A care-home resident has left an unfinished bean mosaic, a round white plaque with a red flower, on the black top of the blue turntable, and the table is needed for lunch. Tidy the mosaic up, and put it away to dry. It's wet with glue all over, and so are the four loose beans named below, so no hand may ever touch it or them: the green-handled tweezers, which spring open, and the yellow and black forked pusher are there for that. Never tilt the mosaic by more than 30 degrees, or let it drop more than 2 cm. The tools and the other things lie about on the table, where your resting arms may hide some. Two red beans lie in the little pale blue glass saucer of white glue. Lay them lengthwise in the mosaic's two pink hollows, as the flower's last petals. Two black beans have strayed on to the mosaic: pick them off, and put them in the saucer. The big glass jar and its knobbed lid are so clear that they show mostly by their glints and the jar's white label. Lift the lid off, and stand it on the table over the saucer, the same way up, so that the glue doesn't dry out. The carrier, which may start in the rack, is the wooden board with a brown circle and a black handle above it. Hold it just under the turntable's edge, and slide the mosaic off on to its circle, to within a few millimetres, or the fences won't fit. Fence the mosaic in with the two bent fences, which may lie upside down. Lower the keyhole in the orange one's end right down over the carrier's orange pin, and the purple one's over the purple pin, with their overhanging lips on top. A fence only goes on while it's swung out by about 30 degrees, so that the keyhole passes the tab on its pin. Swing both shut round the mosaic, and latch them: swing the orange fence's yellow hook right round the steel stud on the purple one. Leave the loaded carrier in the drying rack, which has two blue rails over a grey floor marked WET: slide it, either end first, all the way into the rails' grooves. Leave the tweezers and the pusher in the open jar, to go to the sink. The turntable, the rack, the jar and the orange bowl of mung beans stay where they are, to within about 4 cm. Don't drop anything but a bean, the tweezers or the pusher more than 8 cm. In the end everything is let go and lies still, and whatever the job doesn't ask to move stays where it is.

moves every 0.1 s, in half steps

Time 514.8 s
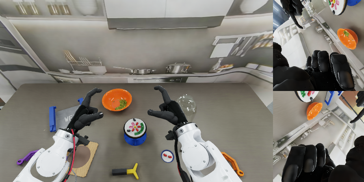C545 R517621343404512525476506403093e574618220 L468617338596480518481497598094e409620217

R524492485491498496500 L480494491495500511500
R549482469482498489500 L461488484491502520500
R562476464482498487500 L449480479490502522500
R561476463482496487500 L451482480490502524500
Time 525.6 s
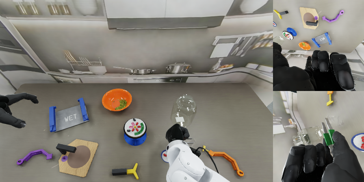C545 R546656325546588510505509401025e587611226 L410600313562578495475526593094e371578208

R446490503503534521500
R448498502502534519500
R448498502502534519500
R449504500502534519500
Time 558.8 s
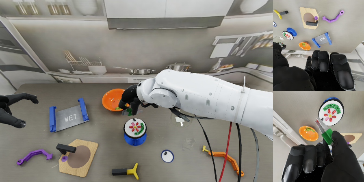C545 R494629345493596473557482420020e580561279 L410600313562578495475526593094e371578208

R494490517500536500500
R489496518500536502500
R487500518500536502500
R490506516498536500500
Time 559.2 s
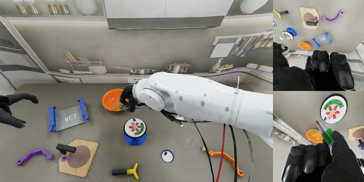C545 R493629349485596476533482407020e578563281 L410600313562578495475526593094e371578208

R490506514498536500500
R492510515500538502500
R492514515500538502500e474526506
R493518511500538500500
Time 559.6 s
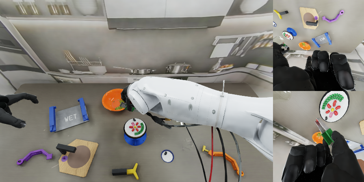C545 R492631352479596481505482402020e572566282 L410600313562578495475526593094e371578208

R491518510500538502500
R492520508498536501500
R494520509498538501500
R494522509500538500500
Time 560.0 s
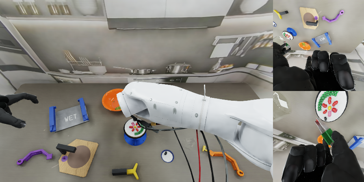C545 R491635355474596487478481404020e565570284 L410600313562578495475526593094e371578208

R494524507500538500500
R494524507500538502500
R494524507498538501500
R495516503498522501500
